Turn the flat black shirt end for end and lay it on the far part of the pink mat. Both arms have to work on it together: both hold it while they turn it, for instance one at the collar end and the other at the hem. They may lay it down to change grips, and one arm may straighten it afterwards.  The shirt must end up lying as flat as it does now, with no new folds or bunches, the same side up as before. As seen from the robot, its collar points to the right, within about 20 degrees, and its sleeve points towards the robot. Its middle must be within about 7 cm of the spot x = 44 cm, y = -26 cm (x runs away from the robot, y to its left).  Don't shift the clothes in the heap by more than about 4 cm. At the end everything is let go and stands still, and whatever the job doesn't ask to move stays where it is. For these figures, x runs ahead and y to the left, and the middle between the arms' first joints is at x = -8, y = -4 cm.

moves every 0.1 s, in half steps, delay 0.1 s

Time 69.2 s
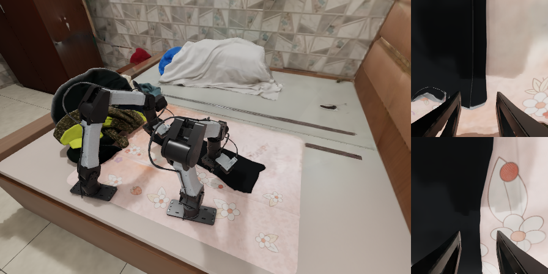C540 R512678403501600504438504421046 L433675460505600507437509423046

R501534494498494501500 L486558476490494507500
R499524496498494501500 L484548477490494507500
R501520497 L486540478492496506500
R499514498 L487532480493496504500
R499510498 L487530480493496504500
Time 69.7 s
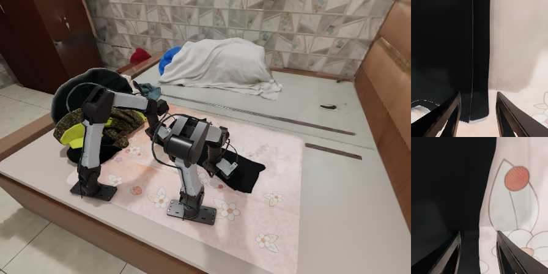C540 R512684402501600504439504421046 L434681460504600507438508422046

R499506498498496501460 L487526480493498504460
R498506497498496501460 L486522478492498506460
R493506490495494503477 L486520478492498506477
R493508490495496503491 L486520478492498506491
R494508492497498502491 L486520478492498506491
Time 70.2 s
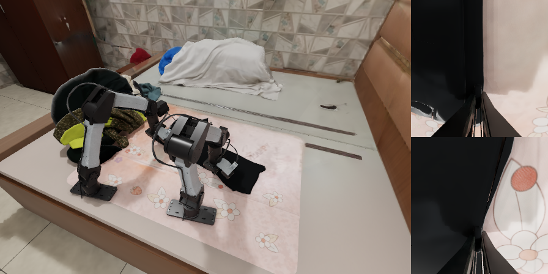C540 R513685403502600506440505420009 L434683460504600507438508422009

R494506492497498502491 L488518482493498504491
R494490492 L491496487495498503491
R496474493 L493478490
R499474498 L497476495
R504478509 L502476503
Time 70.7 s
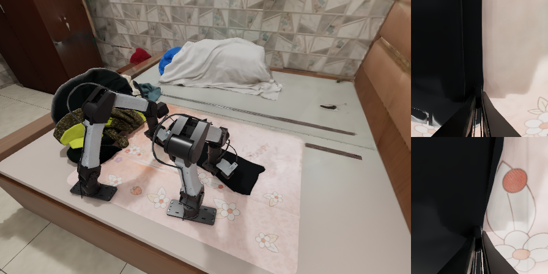C540 R512685401500600502441501419009 L432684457502600503439504421009

R509478518508502494491 L505476511
R511478519508502494491 L505476511505500497491
R511478519508502494491 L505476511505500497491
R511478519508500494491 L505476511505500497491
R511478519508502494491 L506478513505500497491
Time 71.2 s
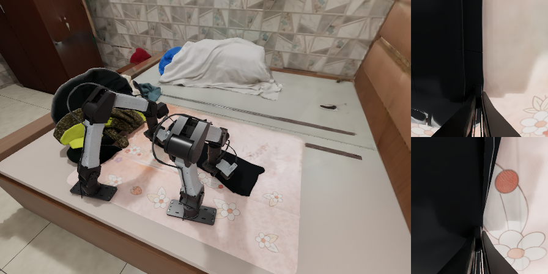C540 R511684400499600500441499419009 L431684456501600502439502421009

R511480519508502494491 L505480511505500497491
R508484516508500494491 L504484509505500497491
R507492510505500497491 L502488506
R504496507 L502490503
R504496507 L501490502
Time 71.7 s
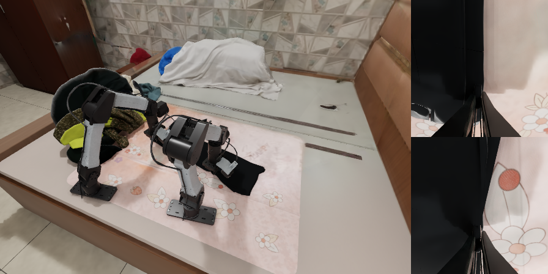C540 R512682401500600502441502419009 L432682457502600503439504421009

R503498505 L501494502
R503498505
hold
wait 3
R510500508500494500491 L494502484498496501491
R518500512500488500491 L490502471498488501491
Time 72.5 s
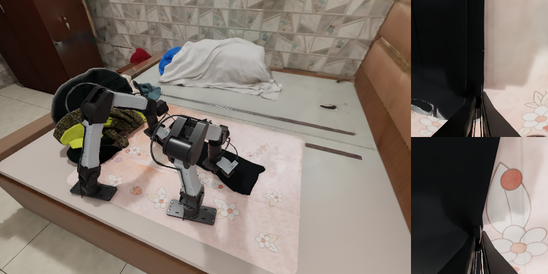C540 R512682402501600503441503419009 L432681458502600505440505420009

R530502523500476500491 L486504447498478501491
R538508525498468501491 L484508426497468502491
R545510532497460502491 L486512406495460503491
R548508543498454504491 L487514398493456504491
R547506553499450503491 L494514393493452504491
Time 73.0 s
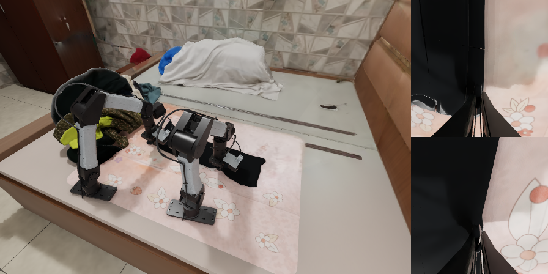C540 R519681408501600503456504410009 L431679449504600508455509411009

R545506557499450503491 L501516393493450504491
R540506560501450504491 L508516394492450506491
R535508563499450506491 L514516395491450504491
R528510568499450506491 L519516396489450502491
R522512569498448508491 L522516396489448502491
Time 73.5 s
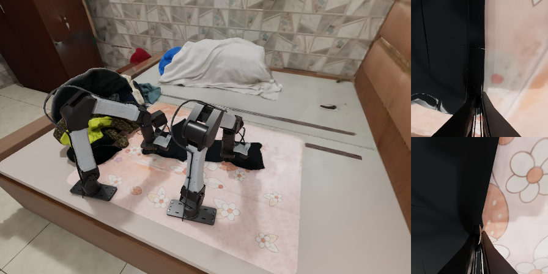C540 R530680421502600504487504401009 L433679432501600510485510402009

R516512574498448508491 L529516399489448502491
R511514577498448508491 L533516401489448502491
R502514583500448507491 L536516409489446502491
R494516588500446507492 L539516414491446504491
R489514592501448509492 L547516423491446504491
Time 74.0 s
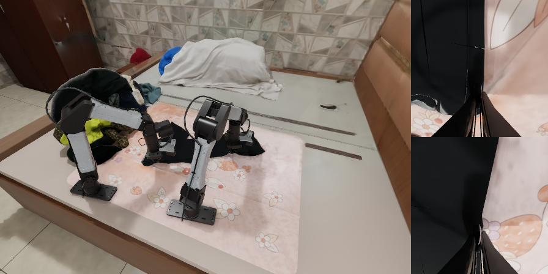C540 R537680435501600502516502401009 L441679417500600509514509401009

R487516593501448509491 L555518432491446504491
R483516564501462509492 L539520447492462506491
R477518559499466510491 L538520453492464506491
R473518554498468511491 L538520456490466507492
R475522560498466508491 L543520460492466506492
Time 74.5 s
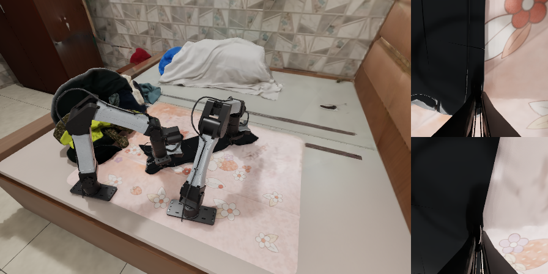C540 R538679452500600503545502411009 L451678407499600508543508410009

R474526537497476509491 L527520465492476506491
R474524529497480509491 L524520467492478506492
R473522525495482511491 L523520470492482506492
R474524527497482509492 L524520472492482506492
R472528523497482509492 L522522471492482506492
